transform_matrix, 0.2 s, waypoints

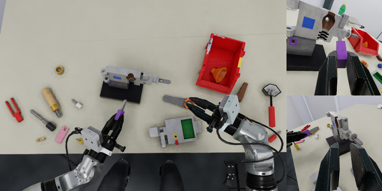R 302 -121 170, 45 89 -8, 86 -46 -22, 15. L 256 72 121, 92 -40 -1, -36 -86 37, 12. Camera 137 -6 823, 26 2 -97, 8 -100 0
right matrix: 0.228 0.863 0.451 0.302 -0.028 -0.457 0.889 -0.121 0.973 -0.216 -0.080 0.170; gripper: 0.015
left matrix: 0.154 -0.365 0.918 0.256 0.333 -0.856 -0.396 0.072 0.930 0.367 -0.010 0.121; gripper: 0.012

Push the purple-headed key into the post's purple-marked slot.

right matrix: 0.075 0.787 0.613 0.296 0.094 -0.617 0.781 -0.146 0.993 -0.001 -0.120 0.184
left matrix: 0.198 -0.218 0.956 0.284 0.124 -0.962 -0.245 0.099 0.972 0.167 -0.163 0.081; gripper: 0.000
